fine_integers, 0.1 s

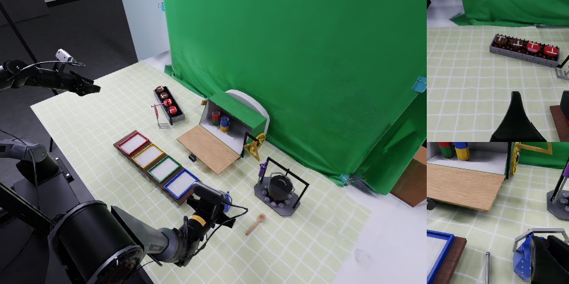R 362 -226 79, 86 26 -44, 30 -95 2, 9. L 275 353 221, 81 3 -58, 3 -100 0, 45. Camera 125 -444 698, 45 48 -75, 74 -68 0
36178,-22627,7861,-25213,-3954,-15694,912,27489,35302,22093,-27760,-423,-14329,4462

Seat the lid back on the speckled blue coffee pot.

36846,-22527,7468,-25186,-3959,-15569,0,27471,35293,22068,-27757,-409,-14304,4434
